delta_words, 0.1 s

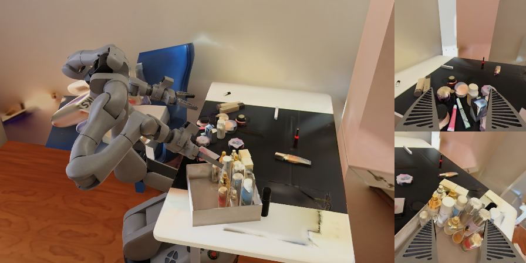R 69 1034 1288, 74 65 17, 46 -31 -83, 110. L -15 1048 1810, 93 35 12, 13 -1 -99, 119. Camera 1248, 0 56 83, 100 0 0

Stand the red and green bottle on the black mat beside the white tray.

R right 6 down 15 near 18 tipaway 3 tipleft 1 close 11
